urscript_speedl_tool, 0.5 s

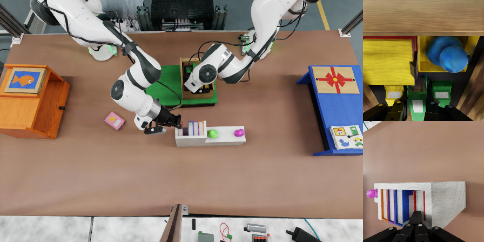R -23 823 252, 56 82 -12, -82 57 -1, 0. L 70 900 579, -7 85 52, -100 -3 -8, 25. Camera 1049, -1 95 32, 100 1 0

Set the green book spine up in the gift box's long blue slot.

speedl(in_tool([0.000, 0.000, 0.000, 0.00, 0.00, 0.00]), a=5) # right
rq_move(255) # right
speedl(in_tool([0.000, 0.000, 0.000, 0.00, 0.00, 0.01]), a=5) # left
rq_move(140) # left
